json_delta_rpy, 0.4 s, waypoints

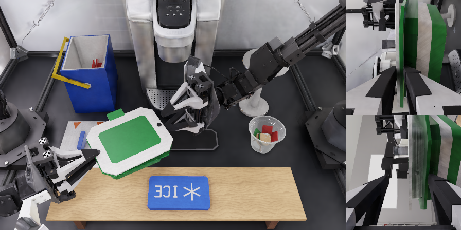R -98 15 215, -49 87 -1, 3 1 -100, 43. L -175 159 209, 49 -87 1, 3 1 -100, 7. Camera -497 0 668, 68 1 -74, 0 -100 -1

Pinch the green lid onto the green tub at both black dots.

{"right": {"position": {"x": -7.4, "y": 8.1, "z": -2.5}, "rotation": {"roll": -0.3, "pitch": -0.1, "yaw": -0.2}, "grip": 0.72}, "left": {"rotation": {"roll": -0.3, "pitch": 0.0, "yaw": -0.3}, "grip": 0.00}}
